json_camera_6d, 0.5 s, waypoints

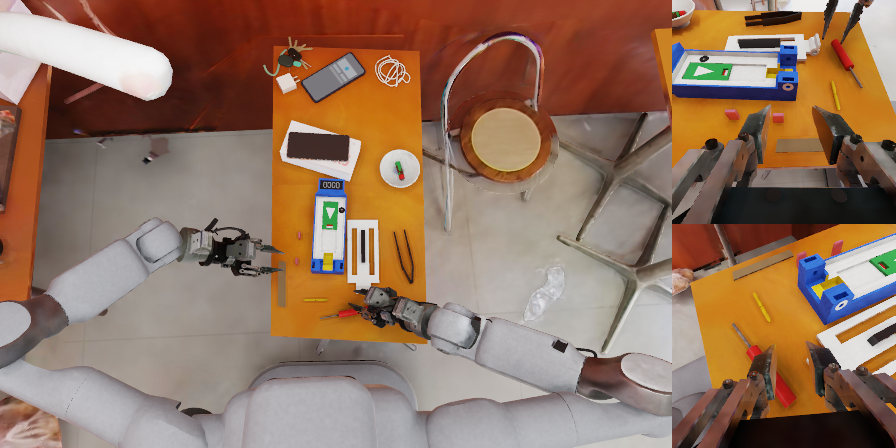R 44 180 1341, -64 -10 76, 38 -90 20, 31. L -135 89 1322, 81 17 56, -2 97 -26, 39. Camera 1391, 0 -25 -97
{"right": {"position": [0.044, 0.180, 1.341], "rotation": [-0.666, -0.421, -0.616, 0.383, -0.901, 0.202], "gripper": 0.031}, "left": {"position": [-0.135, 0.089, 1.322], "rotation": [0.586, -0.197, -0.786, -0.020, 0.966, -0.257], "gripper": 0.039}}

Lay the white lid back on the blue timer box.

{"right": {"position": [0.058, 0.138, 1.344], "rotation": [-0.384, -0.794, -0.471, 0.796, -0.543, 0.267], "gripper": 0.025}, "left": {"position": [-0.135, 0.089, 1.322], "rotation": [0.586, -0.199, -0.785, -0.019, 0.966, -0.259], "gripper": 0.040}}
